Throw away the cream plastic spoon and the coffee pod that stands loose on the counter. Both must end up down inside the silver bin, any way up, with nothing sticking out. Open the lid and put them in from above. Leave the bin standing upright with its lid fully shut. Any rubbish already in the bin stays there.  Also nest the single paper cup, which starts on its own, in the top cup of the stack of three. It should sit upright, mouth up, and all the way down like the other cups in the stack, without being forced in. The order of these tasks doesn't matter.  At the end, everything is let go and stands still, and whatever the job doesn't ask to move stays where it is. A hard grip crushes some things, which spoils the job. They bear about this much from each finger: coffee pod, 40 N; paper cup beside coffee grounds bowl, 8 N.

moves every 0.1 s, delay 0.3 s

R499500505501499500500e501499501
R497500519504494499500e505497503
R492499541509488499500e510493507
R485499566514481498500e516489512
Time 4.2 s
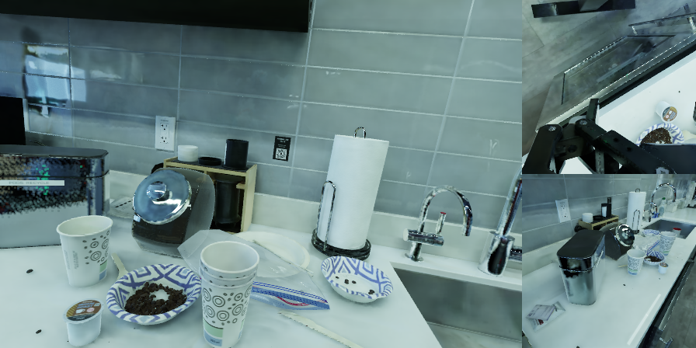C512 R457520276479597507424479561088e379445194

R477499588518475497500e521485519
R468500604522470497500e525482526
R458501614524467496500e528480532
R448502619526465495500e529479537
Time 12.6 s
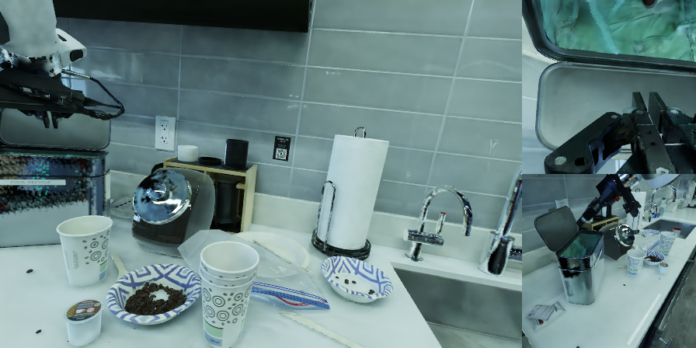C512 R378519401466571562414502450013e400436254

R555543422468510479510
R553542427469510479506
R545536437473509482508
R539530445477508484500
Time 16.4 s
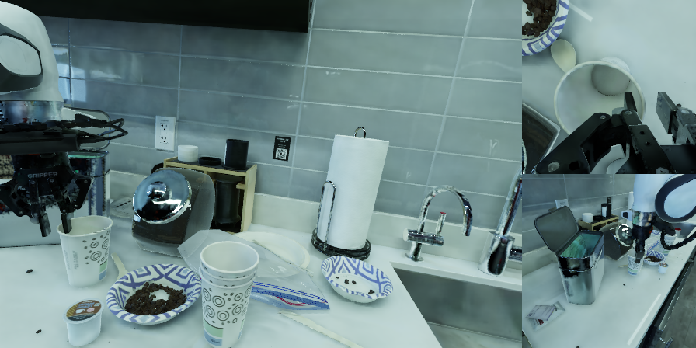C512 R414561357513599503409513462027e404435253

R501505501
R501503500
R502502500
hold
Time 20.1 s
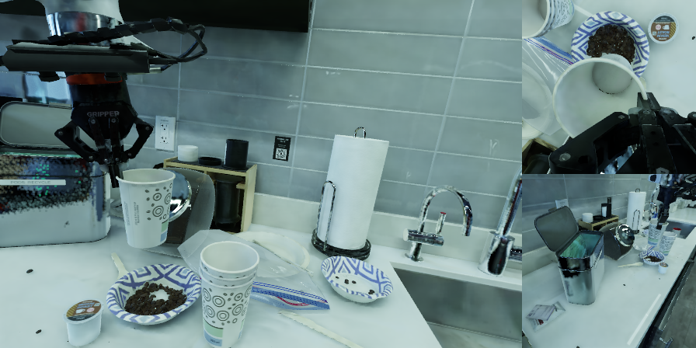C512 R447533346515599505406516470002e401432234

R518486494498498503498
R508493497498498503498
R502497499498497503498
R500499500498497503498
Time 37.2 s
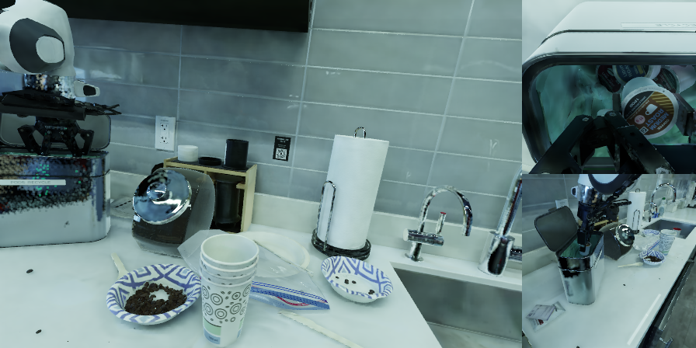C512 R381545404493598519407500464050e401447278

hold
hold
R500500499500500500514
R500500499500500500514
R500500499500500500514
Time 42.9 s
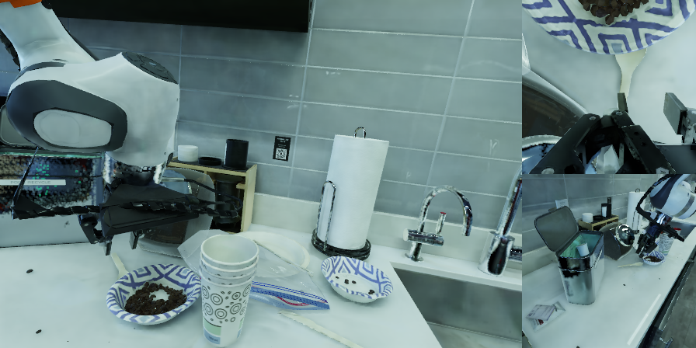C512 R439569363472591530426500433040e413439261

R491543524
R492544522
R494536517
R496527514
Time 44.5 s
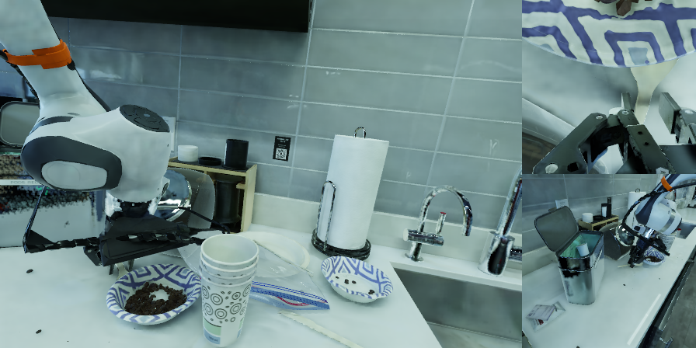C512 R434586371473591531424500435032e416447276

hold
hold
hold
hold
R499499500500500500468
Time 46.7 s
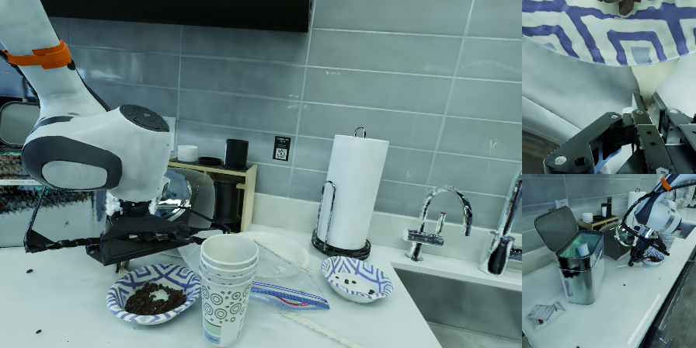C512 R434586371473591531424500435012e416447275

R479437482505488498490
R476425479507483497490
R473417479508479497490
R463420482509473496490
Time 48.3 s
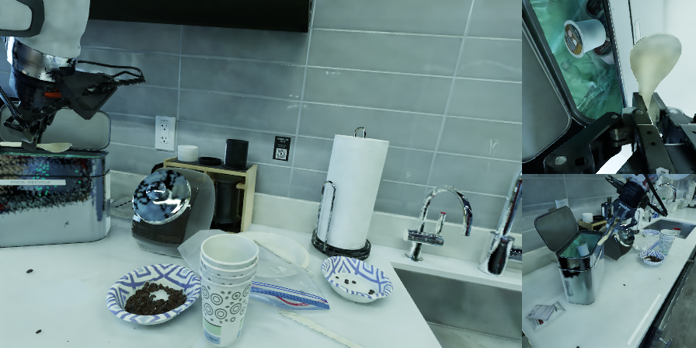C512 R383526380454582533517545412011e403434247

R486529550492496496490
R492535536486498495490
R495536524483500494490
R497535516481501493490
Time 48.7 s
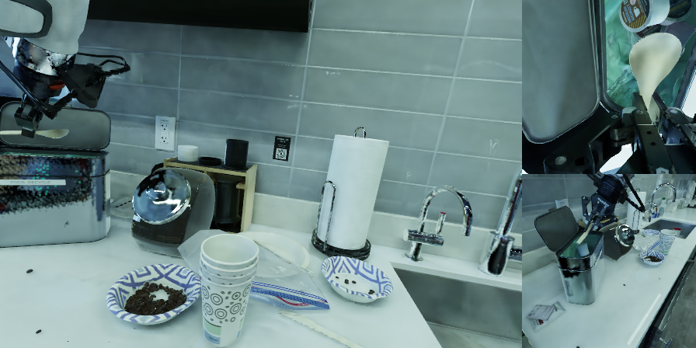C512 R372524394452582531531549419011e402437259

R499533512481502493490
R500528510483502493490
R502523510485502494490
R503514509490502495490
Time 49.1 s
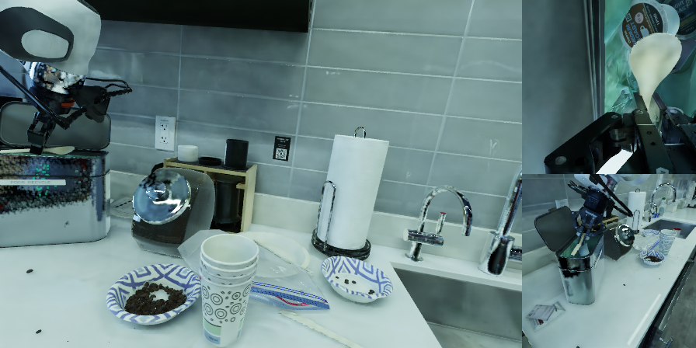C512 R370535399456588518535536414011e403443272

R504507507493502496490
R505505504495502497490
R504505502495502497490
R504505501496502497490
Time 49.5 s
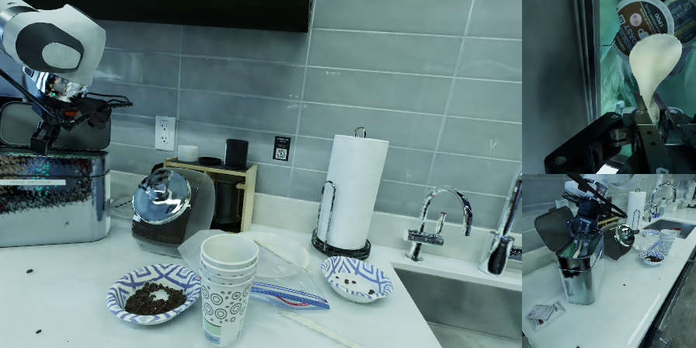C512 R369541401459591509537525411011e402448280

R504505501496502497490
R503505501497502498490
R502504500497502499490
R502504500
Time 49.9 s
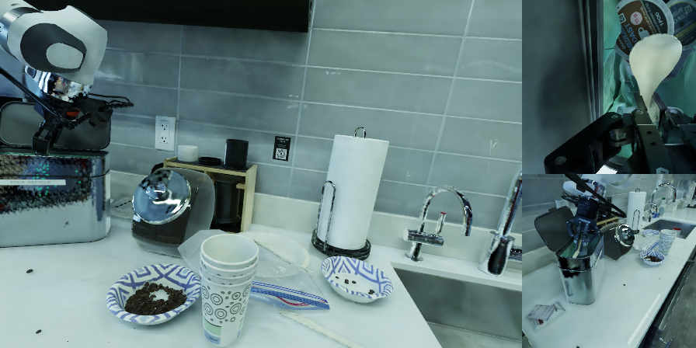C512 R370541401460591508537524410011e402449281

R501503499
R500503499
R500503499
R500502498
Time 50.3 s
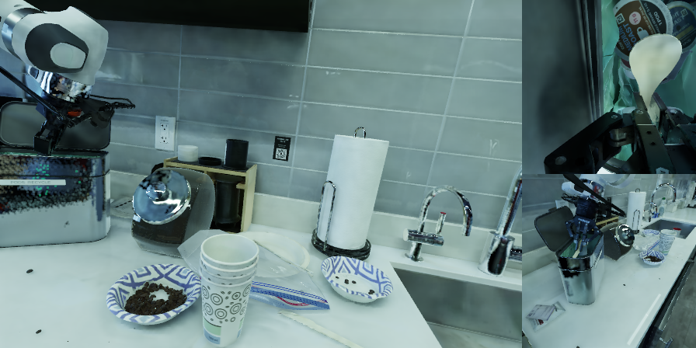C512 R370542402461592506535521409012e402450282

R500502498
R500502498
R500502498
R500502498
R500502499
R500501499
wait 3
R499501498499503500490
R498500498498506499490
R495500496495514499490
R493500495492520498490
R493500494491523498490
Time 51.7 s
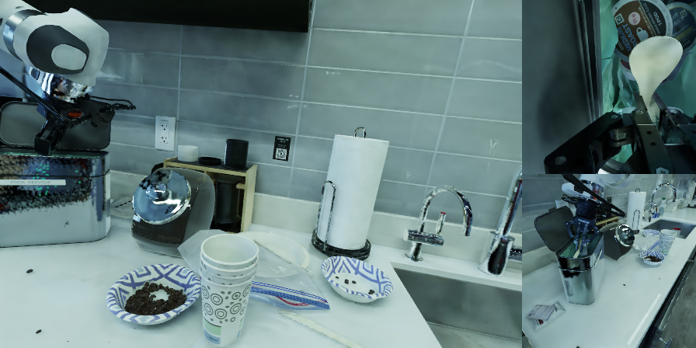C512 R371542402461592506534520408012e402450282

R494495497493524497490
R496489501496519498490
R499486503498515498490
R501485504501510499490
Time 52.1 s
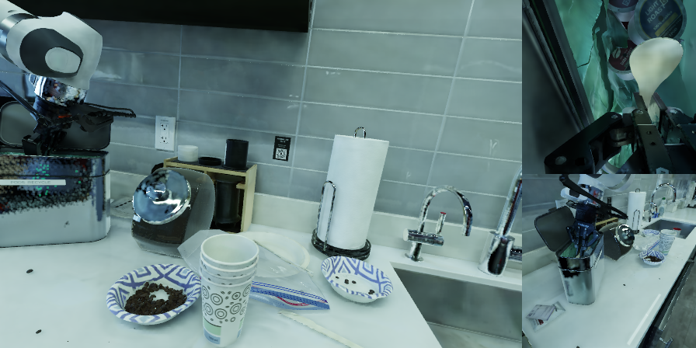C512 R368546399463593503518510402011e401450282

R502484505502506499490
R502484505503504499490
R502484505504503499490
R502484505504502500490
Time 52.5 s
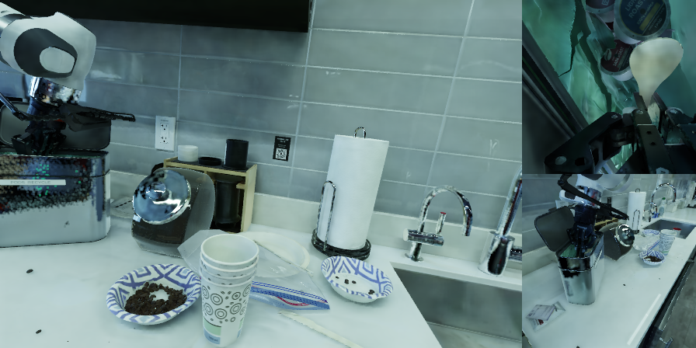C512 R367546399465594502505504400011e400450282

R501485504504502500490
R501489502
R501494500
hold
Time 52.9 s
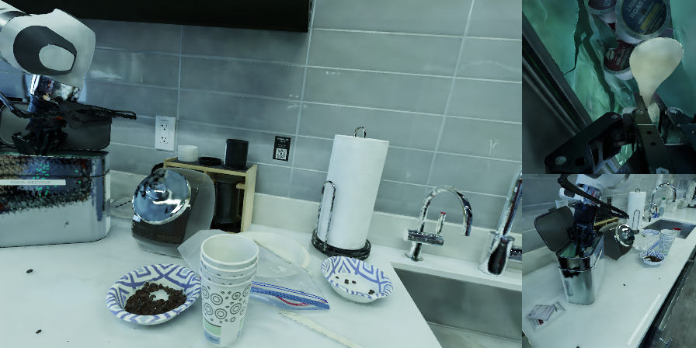C512 R367544399466594504503505400011e399450282

R500503498
R500503499
R499502500
hold
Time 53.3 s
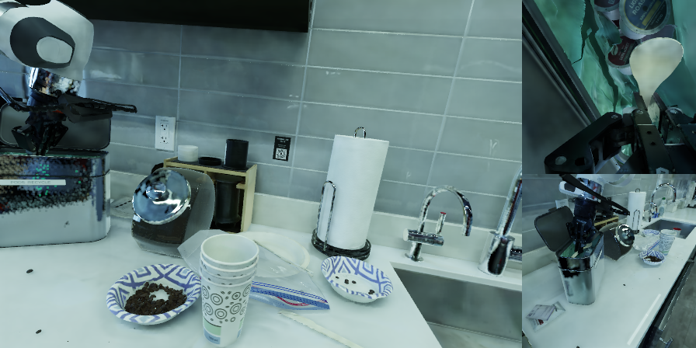C512 R368542400466594506502507400011e400449280

hold
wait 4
R499499501500499500514
R499499501500499500512
R500499501500499500512
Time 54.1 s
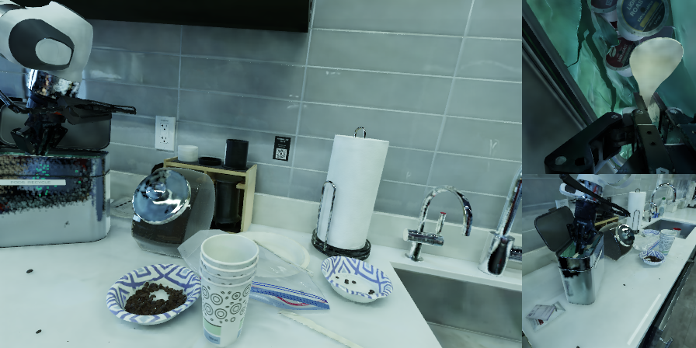C512 R368543399466594506502507400011e400449280

hold
hold
hold
hold
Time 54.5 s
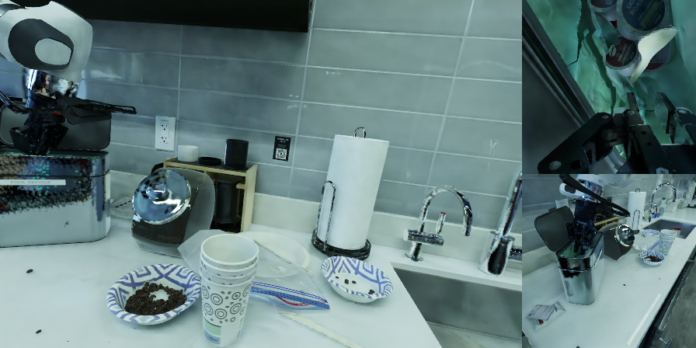C512 R367542399466594506502507400024e399449280

hold
hold
hold
hold
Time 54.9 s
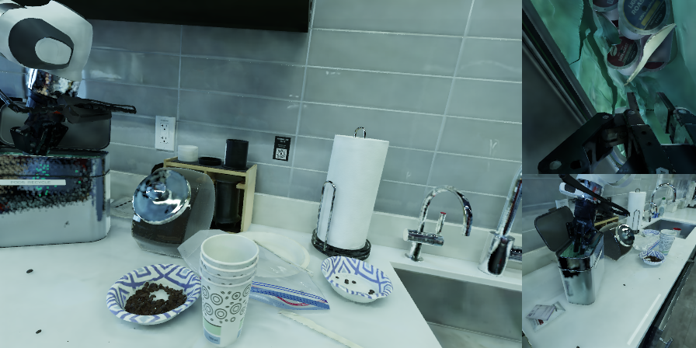C512 R367542400466594506502507400024e399448280

R501495499501499500500
R501489499503499499500
R502474497509498498500
R503459495514497497500
R506446496524495494512
R508439495531493492512
R508442497535492491524
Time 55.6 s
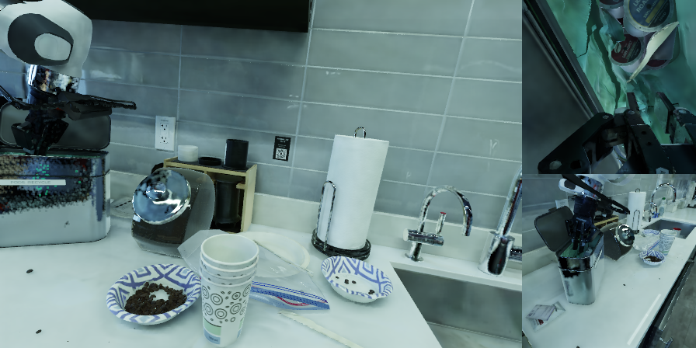C512 R368538401466594509503511401024e399447278

R508447497535492491516
R506461503532493492530
R503472508529494493520
R499484516525495494526
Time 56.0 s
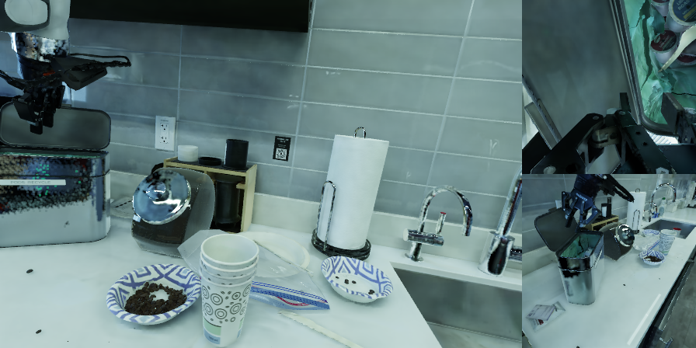C512 R369522405470590531510536407037e399441268

R496491521521495495516
R495496519516497497519
R495499517512498498511
R497502511508499499500
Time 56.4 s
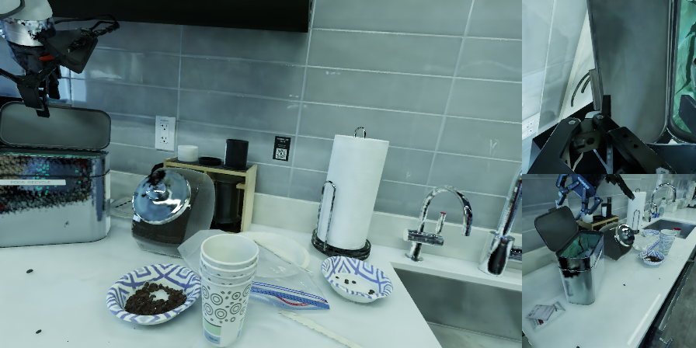C512 R371509411474577558522563426071e399438260

R497502506505500500500
R497502503503500501500
R497501501
R497501501
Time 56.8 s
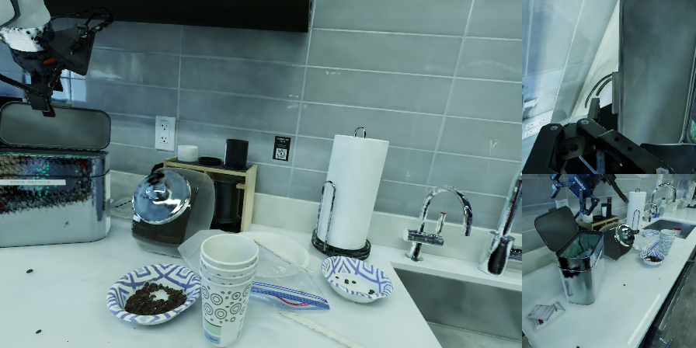C512 R370508415474571565526570434086e399438261

R497501501
R498502501
R500503500
R502503499
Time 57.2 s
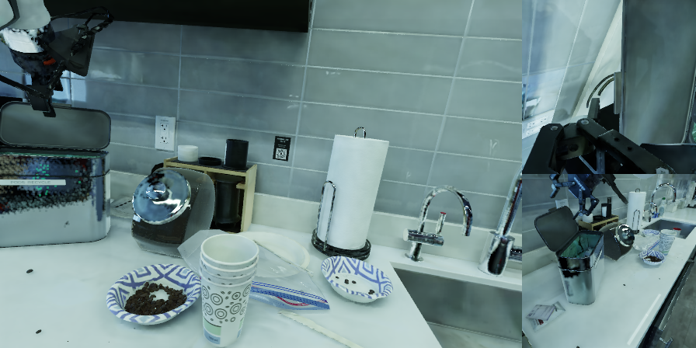C512 R370507416474570566526571435086e399438262

R502502498
R501500498
R500499498
R500499498
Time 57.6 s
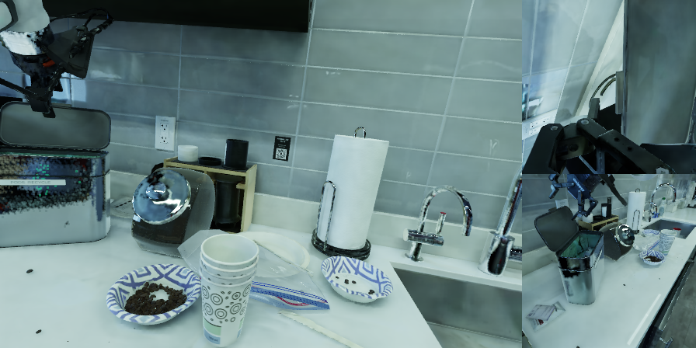C512 R370508416473569567525572435086e399439262

R500499498
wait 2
R498503503
R497508507
R494515514
R492522522
R491522524
R491519526
R493511522
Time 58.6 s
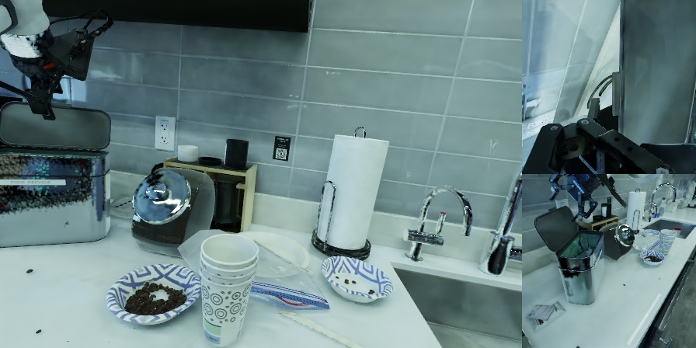C512 R369510416474570567525572435086e398439263

R494504518
R495499514
R495497512
R497496507501500500486
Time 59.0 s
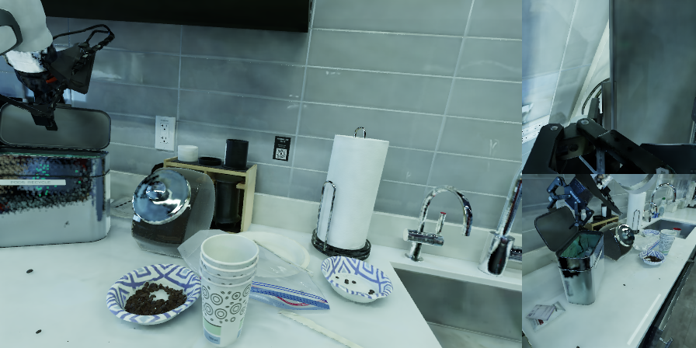C512 R368516420474570566525571434086e398441268

R499496502501500499486
R502495495500500499472
R504493489500500499482
R509490479499500499467
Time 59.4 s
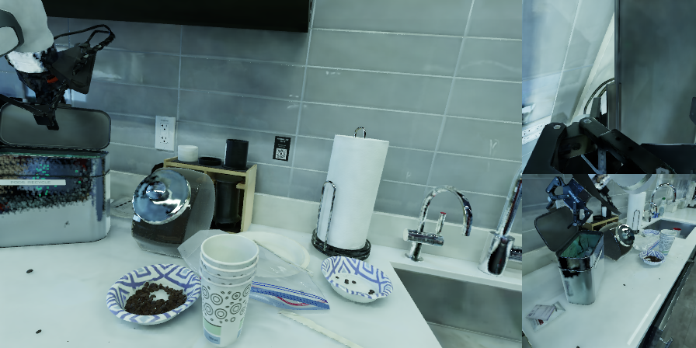C512 R368516421474570567525572435083e398442269

R512491469498500499477
R517496456494500498484
R521501447491499497495
R522512444489499497500
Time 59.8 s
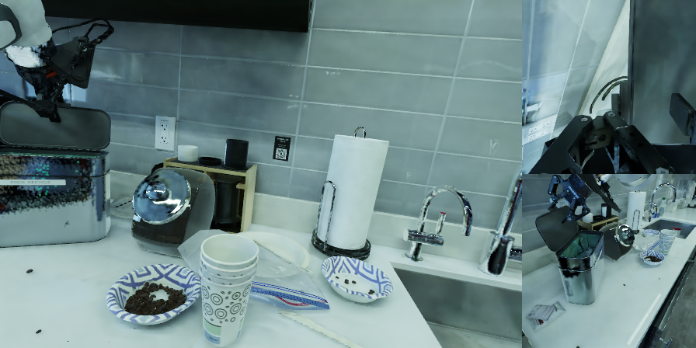C512 R368511420474568569525573437046e398441266

R523522443488500496500
R521532447489500496500
R519537451490500496500
R516540459492500497500
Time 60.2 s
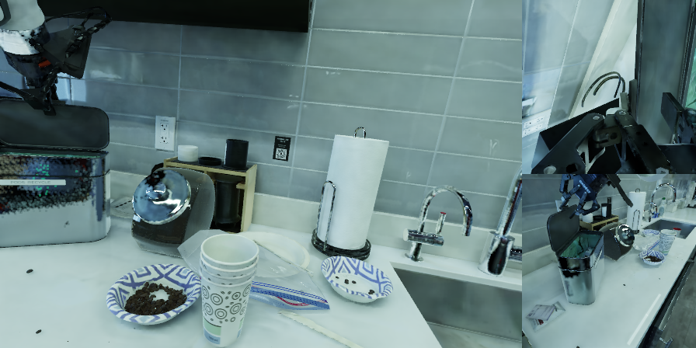C512 R371509412474570566526571435036e399437259

R514539465494500498500
R512533472496500499500
R511527477
R510517479
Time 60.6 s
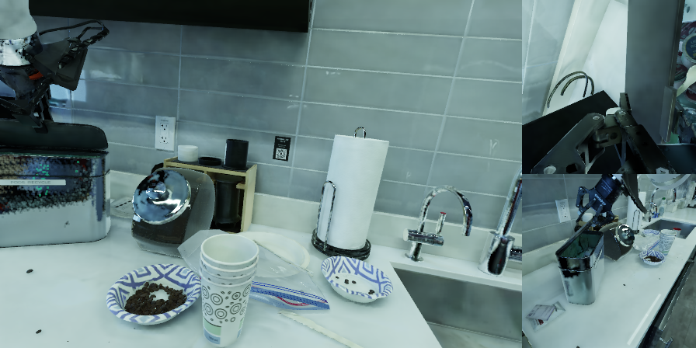C512 R376520398477577559528564428036e400435252

R509510480
R510502475
R511497470
R510494469
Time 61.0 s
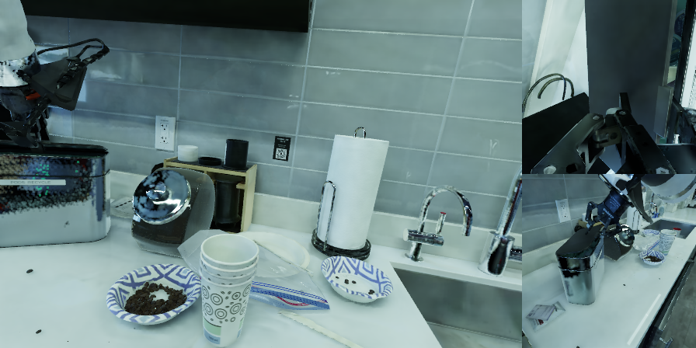C512 R379530393477579557529561426036e400435251

R510493471
R507494478
R505497485
R503499490
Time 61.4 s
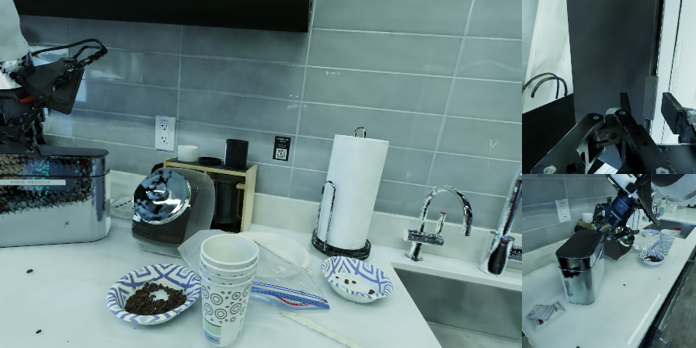C512 R381531388477579557529561426036e400434247

R502500493
R502500494
R502500495
R501499496
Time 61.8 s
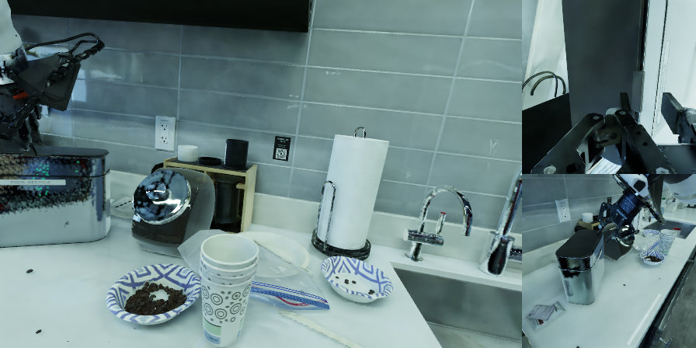C512 R382529383478579558529562427036e400433243

R500499497
R499499498
R499500498
hold
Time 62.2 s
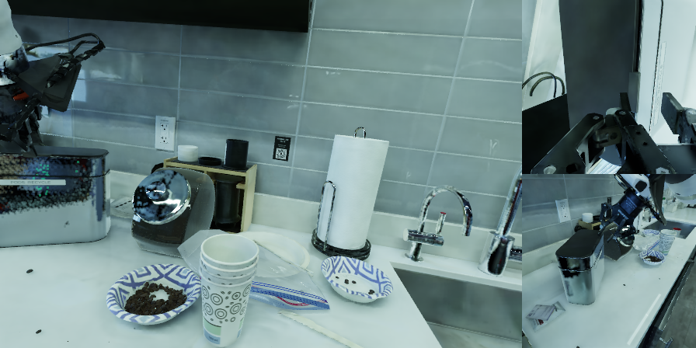C512 R383529383478579558529562427036e400433242

hold
hold
hold
R502495495500500500510
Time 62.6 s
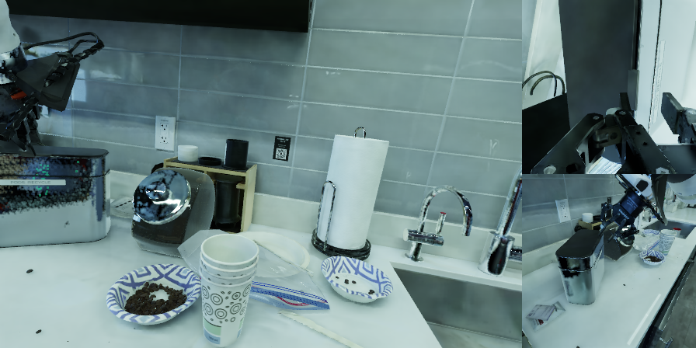C512 R383529382478579558528562427036e400433241

R504491490500500500510
R507483481500500500525
R510477474499500500517
R513473469499500499531
R515472466499501499521
R514477470499502499524
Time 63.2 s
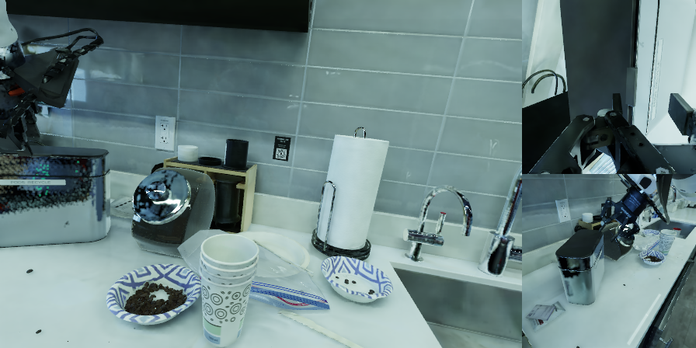C512 R383527380477578558528562427054e401433238

R511483474499502499518
R508491483499502499508
R506497490498502499500
R506501496498503499500
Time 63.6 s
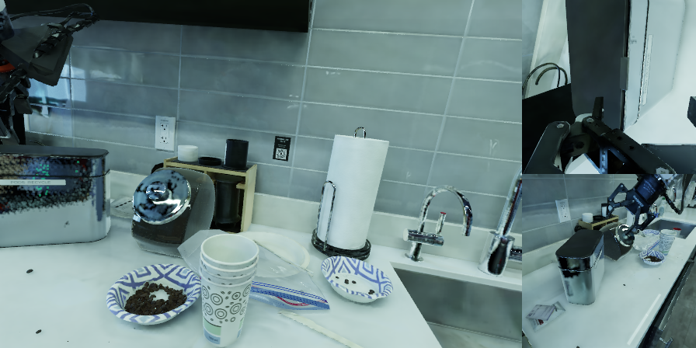C512 R386519372476578558530563428084e401433226

R506503499498503499500
R506503500498503499500
R505502500498503499500
R504501501
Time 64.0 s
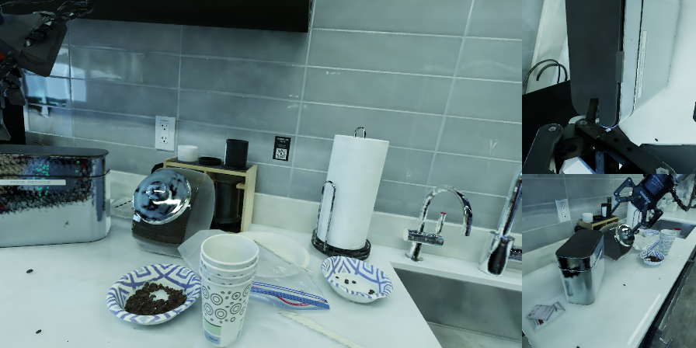C512 R387517369476578558530563428088e401433221

hold
hold
R498500501
R498500501
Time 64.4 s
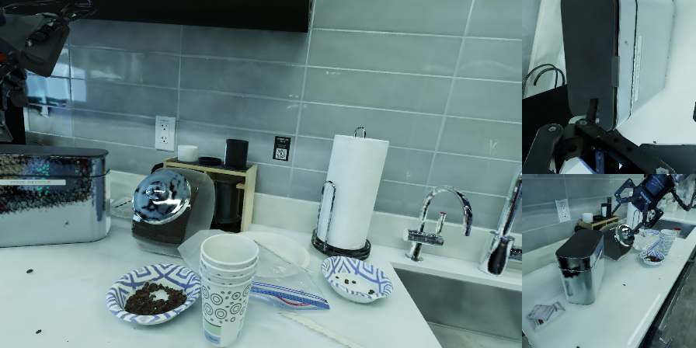C512 R388517368477579557529562427088e401433221

R498499501
hold
hold
hold
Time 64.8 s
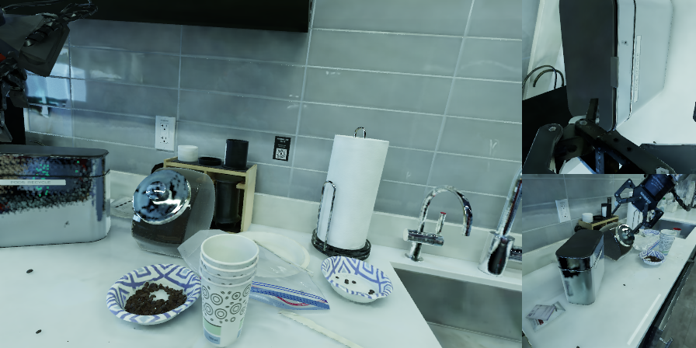C512 R388518368478579557528561426088e401433221

hold
hold
hold
hold
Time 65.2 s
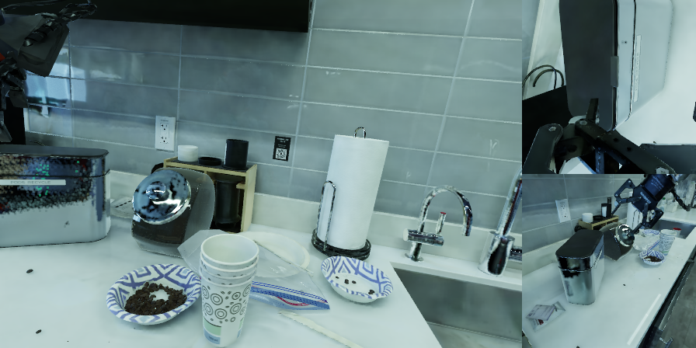C512 R388518368478579557528561426088e401433221

hold
hold
hold
hold
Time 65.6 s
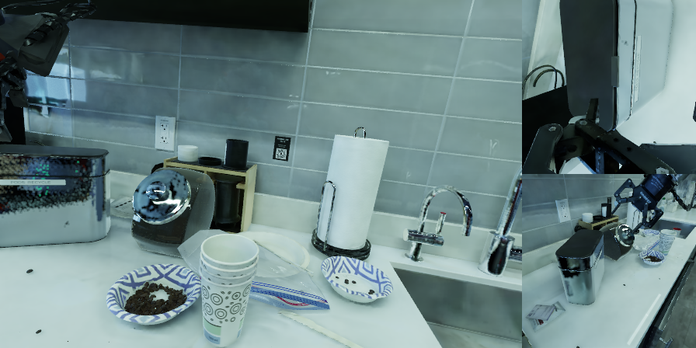C512 R388517368478579557528561426088e401433221

hold
hold
hold
hold
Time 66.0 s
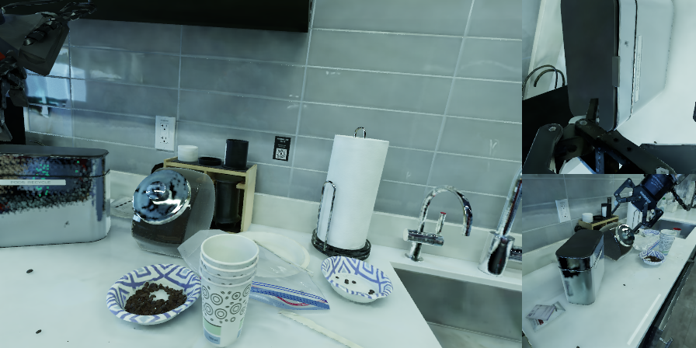C512 R388517369478579557528561426088e401433221

done
